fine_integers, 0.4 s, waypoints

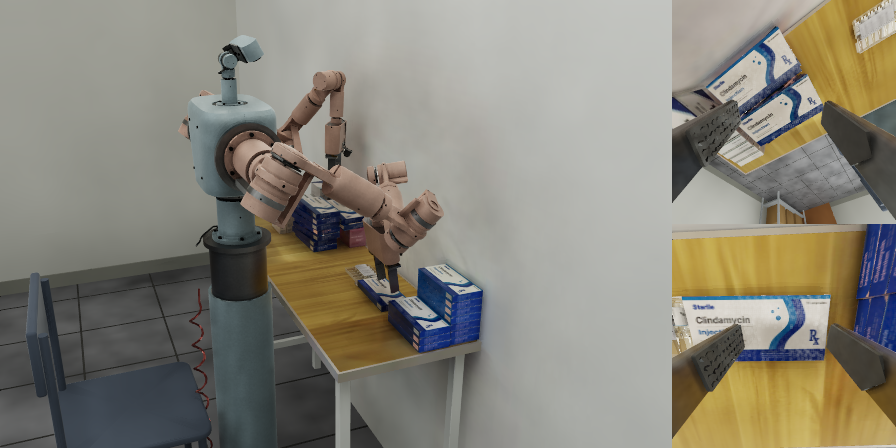R 405 -115 65, 17 -1 -98, -4 -100 0, 82. L 434 368 252, -5 -2 -100, -55 -84 5, 82. Camera -383 -1654 871, 35 87 -34, 93 -38 0
40476,-11515,6537,31240,-562,2737,8200,43354,36816,25212,29743,-8887,-629,8154

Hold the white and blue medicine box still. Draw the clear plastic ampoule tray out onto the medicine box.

40473,-11520,6535,31239,-564,2735,8200,41702,21860,17702,31476,-3880,-124,8153
